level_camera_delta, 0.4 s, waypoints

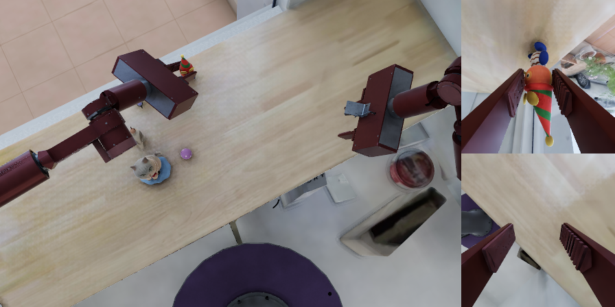R 254 950 258, -31 95 8, 27 0 96, 54. L -105 994 392, 45 73 52, -77 2 64, 32. Camera 1044, 0 98 20, 100 0 0

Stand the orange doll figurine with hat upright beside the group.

R500500500500500500500 L500506501500500500489
